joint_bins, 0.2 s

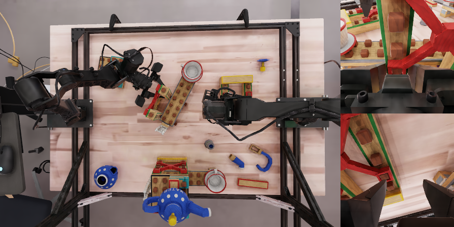R joints -1 96 61 -50 21 -78, 70 -156 76, 35 7 -93, 21 97 15, 50. L joints 33 106 38 27 52 -144, 85 74 67, -41 -81 -41, -89 46 -2, 31. Camera -2 8 850, 0 5 -100, 0 -100 -5

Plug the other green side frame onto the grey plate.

125 123 121 122 128 91 154 128 128 128 128 128 128 0
